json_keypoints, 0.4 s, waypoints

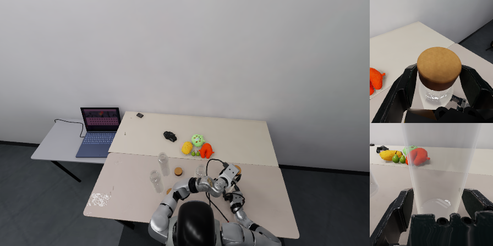R 263 -199 49, 96 25 -15, 25 -97 0, 62. L 268 -195 233, 67 -65 -35, -70 -72 1, 49. Camera -86 37 1017, 64 3 -77, 6 -100 0
{"right": {"points": [148.3, -228.3, 67.7, 252.9, -158.9, 49.2, 273.4, -238.7, 49.6]}, "left": {"points": [188.1, -116.8, 275.4, 244.2, -220.1, 233.2, 292.3, -170.7, 232.4]}}

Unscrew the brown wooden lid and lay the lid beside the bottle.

{"right": {"points": [148.8, -229.7, 68.5, 257.7, -178.8, 49.3, 268.6, -218.8, 49.5]}, "left": {"points": [185.9, -117.9, 280.7, 254.8, -208.8, 241.1, 274.0, -190.1, 240.8]}}
